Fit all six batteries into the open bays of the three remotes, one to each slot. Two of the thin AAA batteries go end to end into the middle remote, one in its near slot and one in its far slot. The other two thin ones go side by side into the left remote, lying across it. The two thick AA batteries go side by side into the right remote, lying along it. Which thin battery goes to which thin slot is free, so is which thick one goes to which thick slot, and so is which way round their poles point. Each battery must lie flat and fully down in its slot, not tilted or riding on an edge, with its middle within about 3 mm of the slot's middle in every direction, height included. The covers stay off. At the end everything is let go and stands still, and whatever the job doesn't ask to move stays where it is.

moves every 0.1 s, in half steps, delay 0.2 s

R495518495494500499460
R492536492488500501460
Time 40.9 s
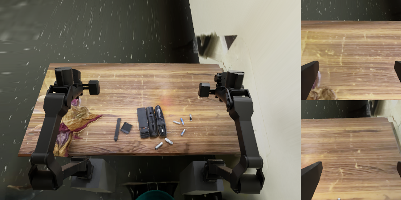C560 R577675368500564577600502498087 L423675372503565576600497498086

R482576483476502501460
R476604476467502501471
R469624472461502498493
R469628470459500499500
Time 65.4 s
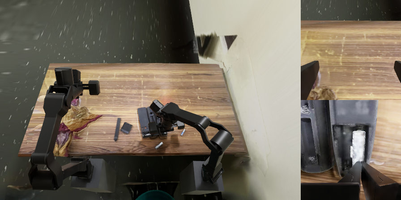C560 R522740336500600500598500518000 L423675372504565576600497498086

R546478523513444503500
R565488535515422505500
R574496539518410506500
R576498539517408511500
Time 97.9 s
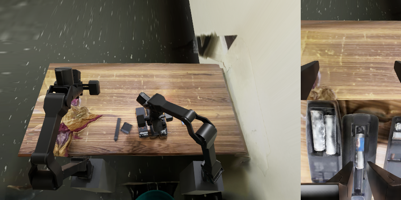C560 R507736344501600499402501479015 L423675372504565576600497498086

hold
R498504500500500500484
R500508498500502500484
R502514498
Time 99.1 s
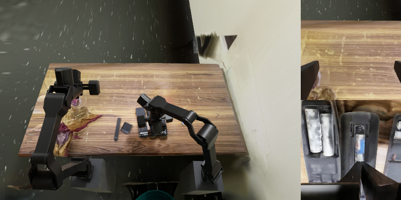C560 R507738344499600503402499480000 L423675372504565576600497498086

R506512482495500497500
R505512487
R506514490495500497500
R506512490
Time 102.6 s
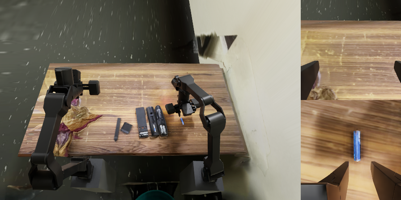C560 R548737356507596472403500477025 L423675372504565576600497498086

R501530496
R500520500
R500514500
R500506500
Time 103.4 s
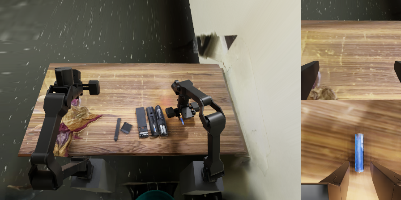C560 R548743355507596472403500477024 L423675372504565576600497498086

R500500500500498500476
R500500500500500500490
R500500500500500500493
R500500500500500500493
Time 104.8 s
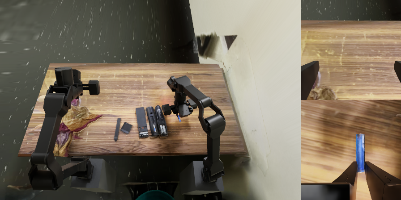C560 R538733356506598479403501476007 L423675372504565576600497498086

R389502506520504506493
R393500507520502506493
R399502506519504504493
R427500504513502501493
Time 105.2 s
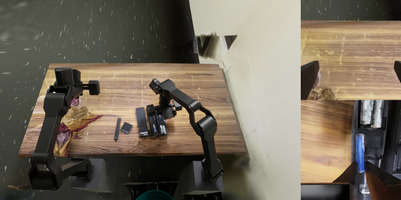C560 R516734357502600492402500479007 L423675372504565576600497498086

R449500503509502502493
R477500505
R494500501
hold
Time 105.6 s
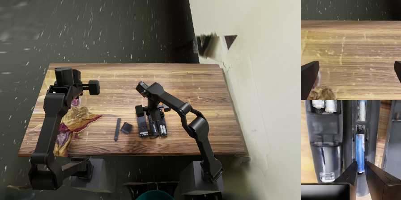C560 R505734357501600499402501480007 L423675372504565576600497498086

hold
hold
hold
hold
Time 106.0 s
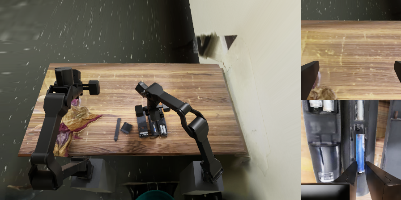C560 R505734357501600499402501481007 L423675372504565576600497498086

R498508500500498500493
R498514502
R497518503500496500493
R498522500
R500518498
R499510496
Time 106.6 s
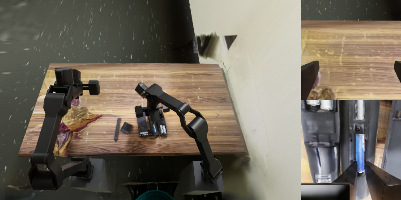C560 R504737358501600499402501478007 L423675372504565576600497498086

R498504498
hold
hold
hold
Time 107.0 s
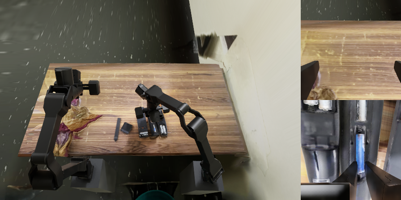C560 R504739357501600499402501478007 L423675372504565576600497498086

R500500500500500500514
R500498500500500500511
R500488500500500500510
R502478500500498500495
R500480500
R500492498
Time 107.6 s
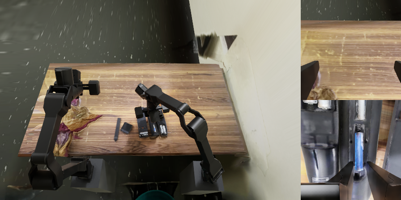C560 R504737358501600499402501478015 L423675372504565576600497498086

hold
hold
hold
hold
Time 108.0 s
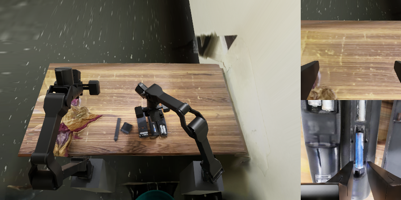C560 R504736357501600499403501477015 L423675372504565576600497498086

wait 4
R500502498500500500484
R500506498500500500484
R502514498
R503520495
R503522495
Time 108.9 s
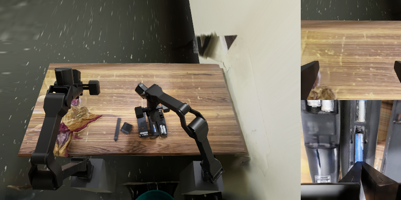C560 R504737357501600499403501477000 L423675372504565576600497498086

R503520495
R505518493
R506516490
R505514487
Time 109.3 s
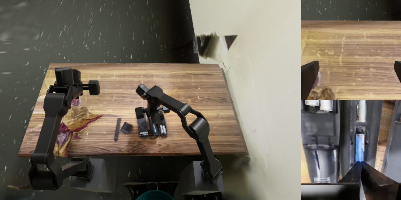C560 R504737357499600502403500477000 L423675372504565576600497498086

R504514483
R506514480
R506514480
R505514487
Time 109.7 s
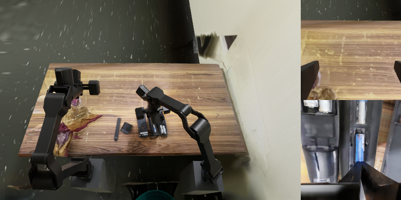C560 R505738356499600503403500477000 L423675372504565576600497498086

R502504498
R502502498
hold
hold
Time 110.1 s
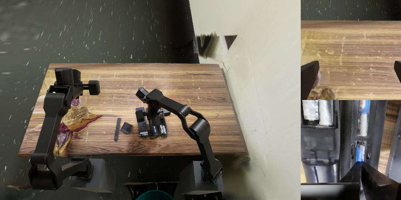C560 R506740353501600500403501477000 L423675372504565576600497498086

hold
R498494502
R498486502
R498474502
R500468500
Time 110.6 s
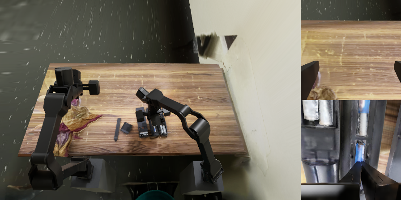C560 R505740354501600500403501477000 L423675372504565576600497498086

R500476500
R500490500
hold
hold
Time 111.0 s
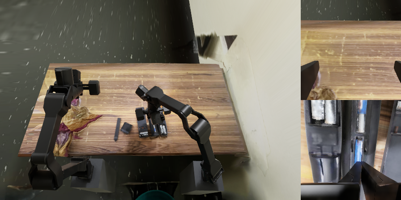C560 R505735353502600499403501477000 L423675372504565576600497498086

R512494499502500500540
R526486498504500501540
R556472494509500502540
R578460491513500503521
R592454488513500505500
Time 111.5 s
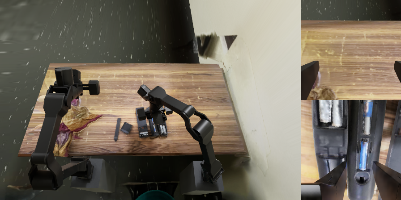C560 R511732352500600502403501477048 L423676372504565576600497498086

R595452485513500505500
R596452487515500505500
R596452487515500505500
R592454488515500505500
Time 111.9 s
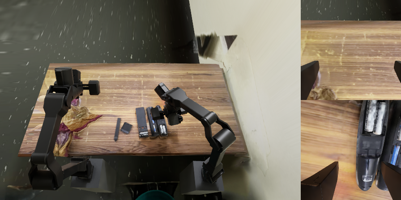C560 R529722350497599511403499478049 L423676372504565576600497498086

R589454487515500505500
R565464490511498504500
R541478493507498503500
R518490496
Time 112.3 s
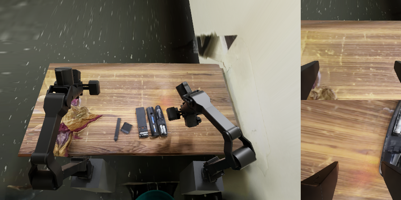C560 R547713348493598521403498477049 L423676372504565576600497498086

R506496499
hold
hold
hold
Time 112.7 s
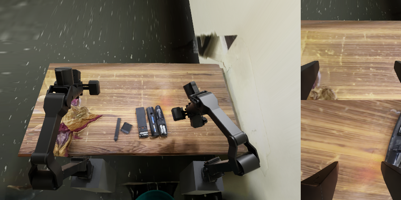C560 R549712347493597522403498477049 L423676372504565576600497498086

hold
hold
hold
hold
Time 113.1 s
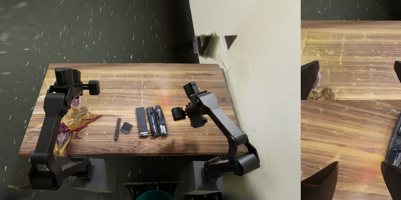C560 R549712347493597522403498477049 L423676372504565576600497498086

hold
hold
hold
hold
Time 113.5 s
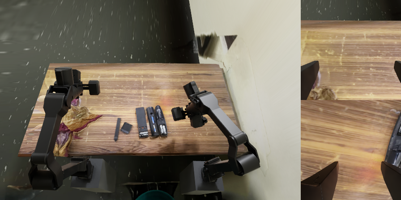C560 R549712347492597522403498477049 L423676372504565576600497498086

hold
hold
hold
hold
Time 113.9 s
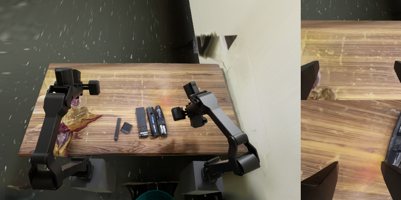C560 R549712347492597522403498477049 L423676372504565576600497498086

done
